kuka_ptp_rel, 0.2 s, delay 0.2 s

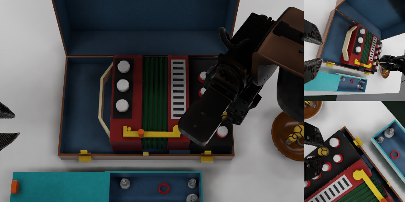R joints -70 -38 86 -97 21 6 80, 441 -113 76, 0 0 -100, 58 82 0, 18. L joints -90 90 -111 -116 49 10 -39, 380 248 155, 23 -70 -68, -95 -32 1, 29. Camera 159 0 861, 36 2 -93, 3 -100 -1

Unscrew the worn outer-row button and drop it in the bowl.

R: PTP_REL {A1 -2.49, A2 1.73, A3 1.86, A4 5.24, A5 1.59, A6 -14.67, A7 -2.57}
R: GRIP(5.1)
L: GRIP(29.7)
